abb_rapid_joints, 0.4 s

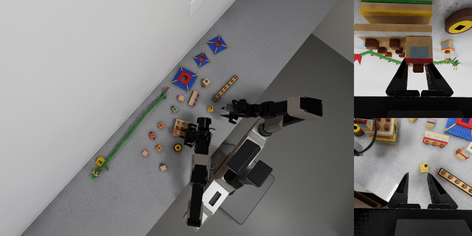R joints 31 74 -28 -8 -6 -2, 258 -201 154, 61 35 -71, 50 -87 0, 37. L joints -57 136 -113 54 47 99, 352 39 91, 58 28 -76, -45 89 -1, 31. Camera 294 142 1303, 11 -12 -99, -75 -67 0
T_ROB_R: MoveAbsJ [30.7,74.3,-27.7,-8.4,-6.0,-2.3], vmax, fine, tool0;
T_ROB_R: g_MoveTo 37.1;
T_ROB_L: MoveAbsJ [-57.0,135.8,-112.8,54.0,46.9,98.9], vmax, fine, tool0;
T_ROB_L: g_MoveTo 31.3;

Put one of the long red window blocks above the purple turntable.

T_ROB_R: MoveAbsJ [30.8,74.3,-28.4,-7.8,-6.2,-2.2], vmax, fine, tool0;
T_ROB_R: g_MoveTo 36.3;
T_ROB_L: MoveAbsJ [-56.9,135.3,-109.5,50.9,47.0,99.3], vmax, fine, tool0;
T_ROB_L: g_MoveTo 0.0;
